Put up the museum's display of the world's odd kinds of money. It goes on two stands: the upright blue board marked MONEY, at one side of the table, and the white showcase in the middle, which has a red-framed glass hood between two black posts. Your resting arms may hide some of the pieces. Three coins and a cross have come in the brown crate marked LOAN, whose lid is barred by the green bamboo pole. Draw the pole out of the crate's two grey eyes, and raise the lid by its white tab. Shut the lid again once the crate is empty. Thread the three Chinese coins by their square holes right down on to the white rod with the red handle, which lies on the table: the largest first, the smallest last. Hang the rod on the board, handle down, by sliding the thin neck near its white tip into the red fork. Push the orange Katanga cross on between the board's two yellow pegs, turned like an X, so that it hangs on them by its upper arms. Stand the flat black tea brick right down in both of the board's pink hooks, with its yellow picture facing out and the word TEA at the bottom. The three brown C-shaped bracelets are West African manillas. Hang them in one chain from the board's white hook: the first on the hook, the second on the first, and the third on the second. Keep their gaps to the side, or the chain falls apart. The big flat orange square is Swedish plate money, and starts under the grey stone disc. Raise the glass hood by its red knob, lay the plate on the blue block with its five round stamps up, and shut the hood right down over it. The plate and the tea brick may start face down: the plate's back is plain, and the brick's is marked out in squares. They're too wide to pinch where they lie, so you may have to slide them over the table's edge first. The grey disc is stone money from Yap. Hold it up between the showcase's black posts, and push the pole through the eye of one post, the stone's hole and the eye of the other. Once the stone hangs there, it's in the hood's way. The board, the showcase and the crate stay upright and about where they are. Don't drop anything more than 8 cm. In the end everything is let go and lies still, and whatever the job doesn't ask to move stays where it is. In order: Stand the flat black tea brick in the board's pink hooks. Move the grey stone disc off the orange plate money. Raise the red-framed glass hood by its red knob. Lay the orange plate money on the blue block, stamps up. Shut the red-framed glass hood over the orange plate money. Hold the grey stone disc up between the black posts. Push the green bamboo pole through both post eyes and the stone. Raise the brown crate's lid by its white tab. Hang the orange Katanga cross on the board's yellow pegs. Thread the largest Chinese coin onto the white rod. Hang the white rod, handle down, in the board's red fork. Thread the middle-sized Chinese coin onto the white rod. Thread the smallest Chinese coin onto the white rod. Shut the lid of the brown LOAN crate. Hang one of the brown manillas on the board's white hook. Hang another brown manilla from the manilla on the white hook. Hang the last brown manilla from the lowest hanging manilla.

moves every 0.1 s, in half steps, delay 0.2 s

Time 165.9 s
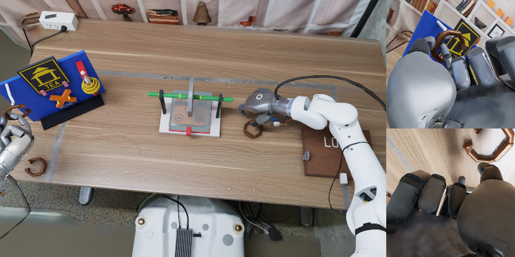C567 R550741362502600504556502417030e599663266 L359697343455477586589500547011e369648206

L489502531e503524520
L493506522e506528510
L495506514
L498508510
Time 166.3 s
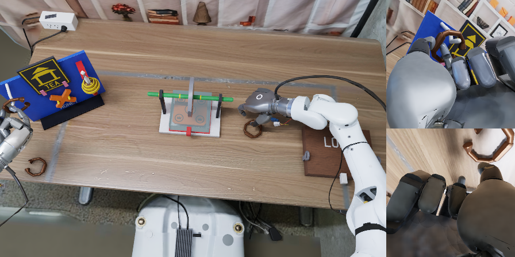C567 R550741361502600504556502417030e599663266 L357699349455478587589500546011e369650211

L500508504
hold
hold
hold
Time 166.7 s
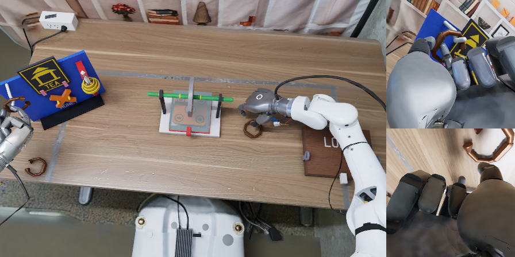C567 R550741361502600504556502417030e599664266 L357700350455477586589499546011e369652212

R500512500 L500500500498500502518
R500524500 L500498500498500502518
R500538496 L500500500500500502512
R498546496 Le506516492
R498538496 L509504486e507514478
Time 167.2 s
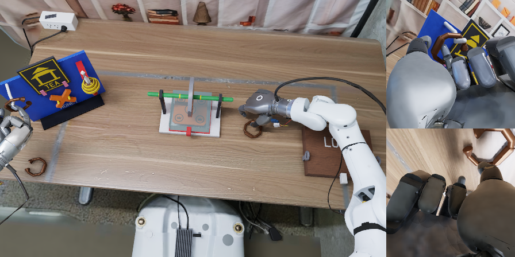C567 R550745362502600504556503417030e598664266 L356700350455477586589501546023e369652211

R498526496 L515504471
R498514500498500500493 L520510461
R498512500498500500493 L520516457
R496508502500500500486 L511510473
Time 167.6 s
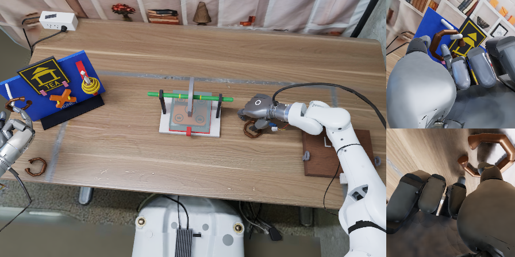C567 R550751361502600503556501417024e596666267 L360701345455476586589500546023e370654207

R498508500500500500489 L504506490
R498506500500500500488 L500500498
R498502500500500500492
hold
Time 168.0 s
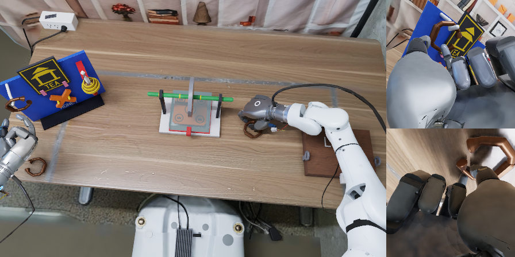C567 R550752361502600503556502417006e595666268 L360702343455477586589500546023e370653205

hold
hold
hold
hold
